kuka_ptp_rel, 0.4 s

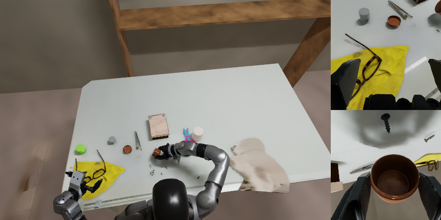R joints -97 -48 95 -2 -78 -17 -14, 294 52 47, 16 78 -61, -92 34 20, 49. L joints 41 69 85 -4 -38 48 -86, 163 344 152, 71 -41 -57, -48 -88 4, 81. Camera -106 13 1050, 56 -2 -83, -7 -100 -2

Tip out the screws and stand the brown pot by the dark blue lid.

R: PTP_REL {A1 5.66, A2 -15.98, A3 -0.83, A4 -11.41, A5 4.95, A6 2.90, A7 -3.18}
R: GRIP(37.5)
